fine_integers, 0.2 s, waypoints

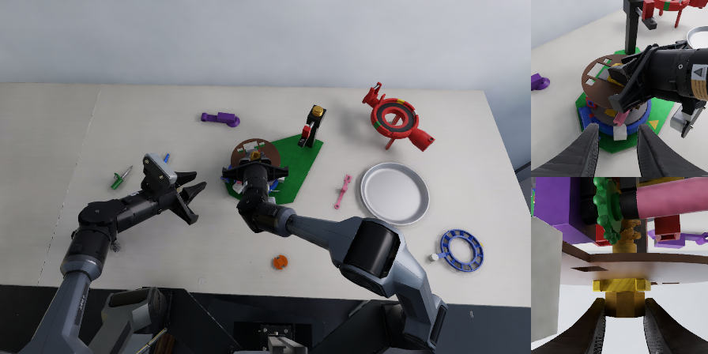R 380 72 136, 87 7 -49, -7 100 1, 27. L 261 196 231, 63 -59 -51, -69 -72 -2, 27. Camera -17 24 871, 42 2 -91, 5 -100 0
37983,7170,13557,-681,20871,583,2704,26091,19554,23052,22763,-9283,13103,2672

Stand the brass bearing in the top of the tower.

37969,7160,13475,-738,20807,492,4024,26112,19569,23057,22767,-9268,13109,2682
